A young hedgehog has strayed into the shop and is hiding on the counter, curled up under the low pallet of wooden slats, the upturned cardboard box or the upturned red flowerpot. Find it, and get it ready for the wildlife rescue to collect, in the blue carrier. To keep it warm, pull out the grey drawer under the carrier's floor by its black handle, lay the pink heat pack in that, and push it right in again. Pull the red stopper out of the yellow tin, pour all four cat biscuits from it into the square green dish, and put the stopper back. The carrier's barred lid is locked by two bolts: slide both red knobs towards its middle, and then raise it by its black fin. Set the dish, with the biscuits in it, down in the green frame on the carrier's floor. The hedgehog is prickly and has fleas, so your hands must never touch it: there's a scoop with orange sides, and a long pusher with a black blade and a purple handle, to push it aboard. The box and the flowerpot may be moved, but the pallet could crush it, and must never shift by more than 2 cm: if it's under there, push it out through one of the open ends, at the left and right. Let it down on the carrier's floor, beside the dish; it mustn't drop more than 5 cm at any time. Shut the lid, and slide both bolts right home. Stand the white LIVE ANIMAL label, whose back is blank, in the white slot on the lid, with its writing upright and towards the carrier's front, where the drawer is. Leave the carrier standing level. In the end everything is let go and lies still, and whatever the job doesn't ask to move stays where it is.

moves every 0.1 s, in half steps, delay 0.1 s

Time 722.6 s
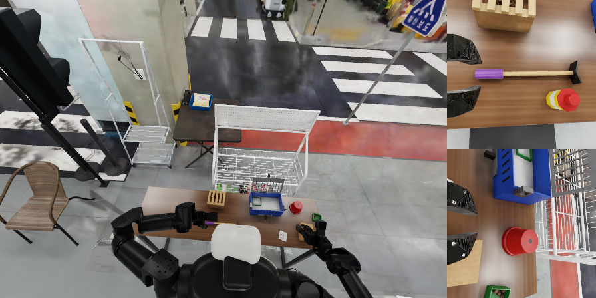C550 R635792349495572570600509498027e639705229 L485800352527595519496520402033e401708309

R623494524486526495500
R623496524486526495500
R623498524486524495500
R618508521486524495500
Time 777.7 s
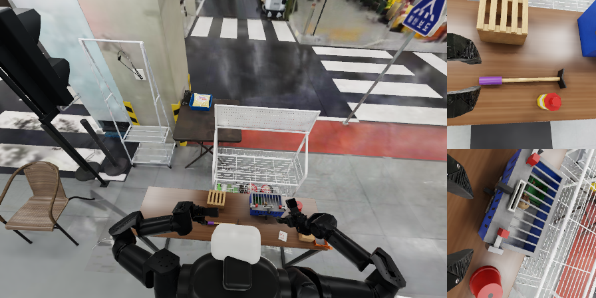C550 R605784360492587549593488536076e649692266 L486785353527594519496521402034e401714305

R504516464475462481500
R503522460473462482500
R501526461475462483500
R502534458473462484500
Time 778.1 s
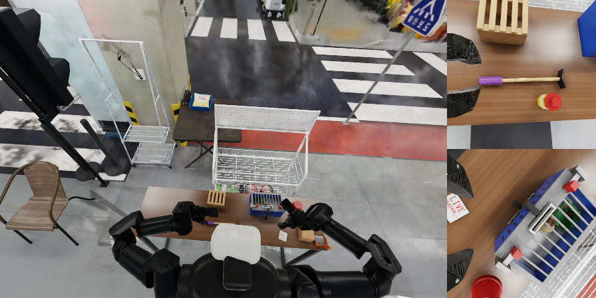C550 R606788353493595530577486562076e648687276 L486785353527594519496521402034e401714305

R501542451472460484500
R503544454473460482500
R502546450473462482500
R502540456476468485500
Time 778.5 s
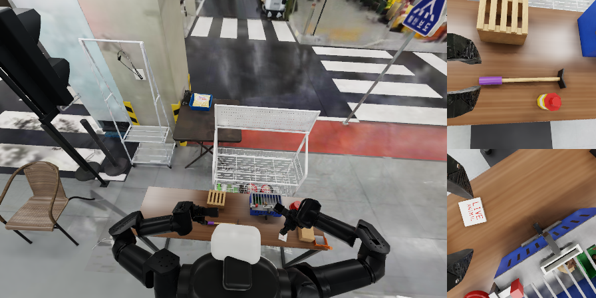C550 R606795345499599511554491584076e644682288 L486785353527594519496521402034e401714305

R503536462479474489500
R504526472484480492500
R503518479488486495500
R501510487495494497500
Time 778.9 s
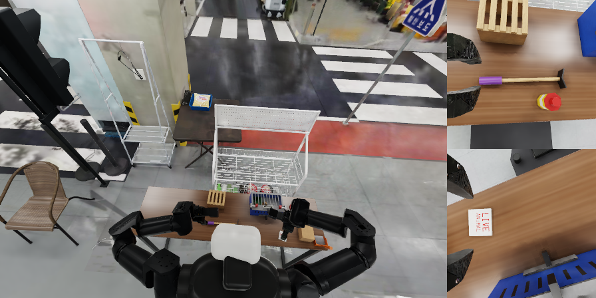C550 R606801339506600499538499592076e640680298 L486785353527594519496521402034e401714305

R500506492
R501504494
R499502496
R499502496
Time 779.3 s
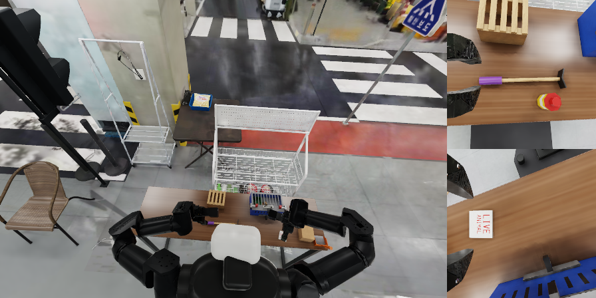C550 R606801338506600498537499593076e639680299 L486785353527594519496521402034e401714305

hold
hold
hold
R504522499
R506540501
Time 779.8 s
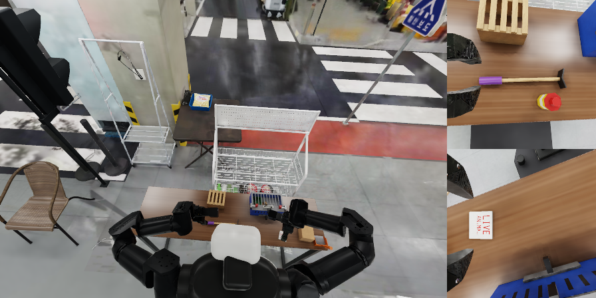C550 R606803338506600498536499593076e639680299 L486785353527594519496521402034e401714305

R508532498
R508528498
R504530501
R506530499
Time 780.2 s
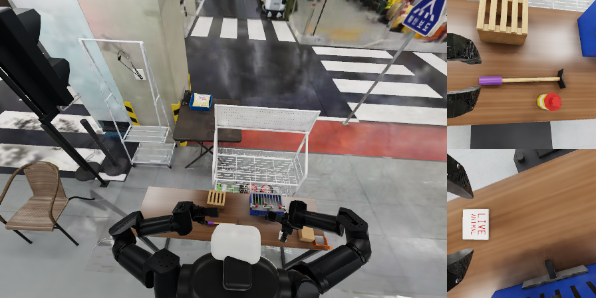C550 R607809338506600498536500593076e638682301 L486785353527594519496521402034e401714305

R504524499
R504514501
R502512500
R502514501
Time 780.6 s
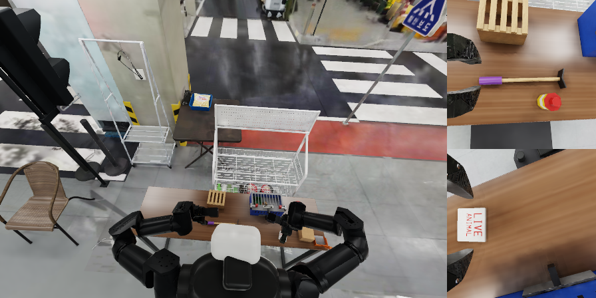C550 R608813338506600498537500593076e637685303 L486785353527594519496521402034e401714305

R502516501
R502514501
R502514501
R500510502
